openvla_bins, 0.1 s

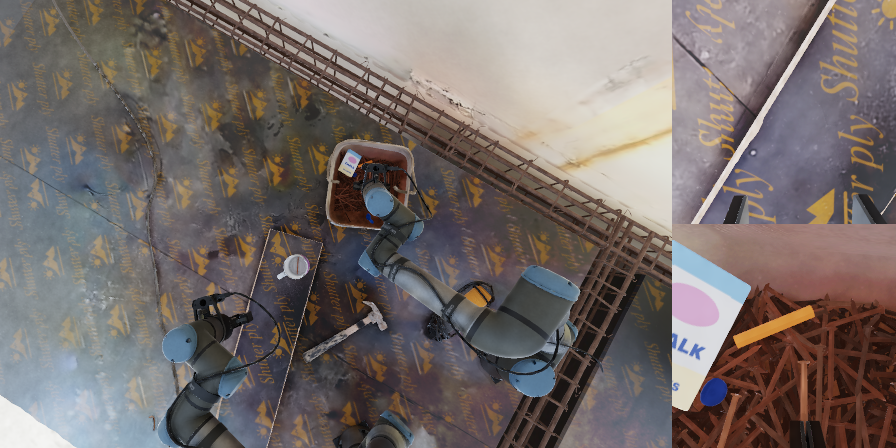R 124 -153 1232, 2 -33 95, 100 5 0, 4. L -300 292 1048, 15 7 99, 94 -31 -13, 60. Camera 1281, 0 -9 -100

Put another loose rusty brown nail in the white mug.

116 134 114 124 124 128 0 128 128 128 128 128 128 174
